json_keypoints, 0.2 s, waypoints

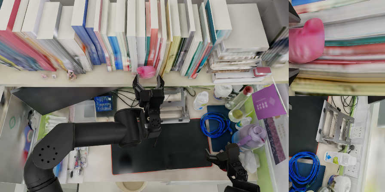R 356 -344 223, 78 18 -60, 25 -97 3, 107. L 570 -22 530, 100 5 -7, 4 -99 -14, 77. Camera 145 5 1295, 41 -1 -91, -3 -100 0
{"right": {"points": [262.6, -365.6, 294.8, 340.4, -282.3, 221.3, 372.0, -404.8, 224.8]}, "left": {"points": [450.1, -27.5, 539.2, 571.4, -69.7, 523.6, 567.8, 26.1, 536.8]}}

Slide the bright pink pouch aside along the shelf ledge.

{"left": {"points": [456.0, -28.8, 537.4, 577.9, -69.2, 523.5, 573.2, 25.4, 537.1]}}
